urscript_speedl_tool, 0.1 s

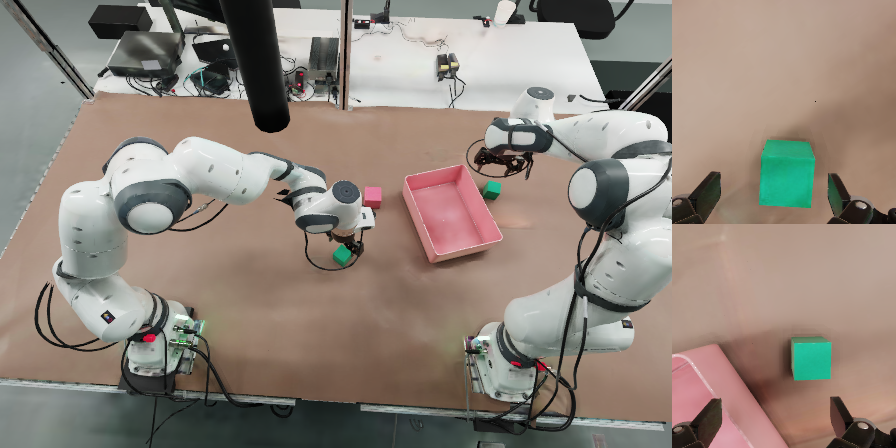R 561 994 708, 3 100 -2, 96 -4 -26, 85. L 27 1062 449, 0 100 0, 80 1 -59, 85. Camera 1133, 0 89 45, 100 -1 0

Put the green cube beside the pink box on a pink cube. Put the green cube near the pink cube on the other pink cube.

speedl(in_tool([0.026, 0.072, 0.067, -0.01, 0.00, 0.08]), a=5) # right
rq_move(0) # right
speedl(in_tool([0.001, 0.003, 0.000, 0.00, 0.00, 0.00]), a=5) # left
rq_move(1) # left
